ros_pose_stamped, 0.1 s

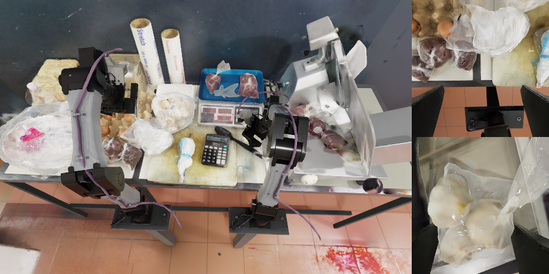R 361 -239 20, 16 42 -89, 92 -40 -2, 79. L 276 270 313, 49 -1 -87, -3 -100 0, 87. Camera -188 -46 892, 54 3 -84, 3 -100 -2
right_pose: {position: {x: 0.3611, y: -0.2388, z: 0.0195}, orientation: {x: -0.815, y: -0.532, z: -0.187, w: 0.134}}
right_gripper: {position: 0.0788}
left_pose: {position: {x: 0.2758, y: 0.2704, z: 0.3133}, orientation: {x: 0.968, y: -0.015, z: 0.252, w: 0.004}}
left_gripper: {position: 0.0870}

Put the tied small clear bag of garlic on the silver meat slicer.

right_pose: {position: {x: 0.3610, y: -0.2389, z: 0.0194}, orientation: {x: -0.815, y: -0.532, z: -0.187, w: 0.134}}
right_gripper: {position: 0.0745}
left_pose: {position: {x: 0.2759, y: 0.2703, z: 0.3134}, orientation: {x: 0.967, y: -0.014, z: 0.252, w: 0.004}}
